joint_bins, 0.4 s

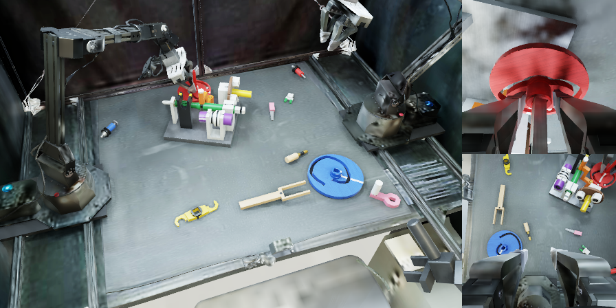R joints -8 -34 9 4 92 -7, 16 -237 350, -1 38 -93, 100 1 0, 29. L joints 44 24 -1 -21 58 -114, 285 60 83, -11 -34 -93, 97 -24 -2, 28. Camera -712 228 864, 64 -19 -74, -29 -96 0

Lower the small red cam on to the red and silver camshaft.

128 128 128 128 128 128 131 128 129 127 128 129 128 95
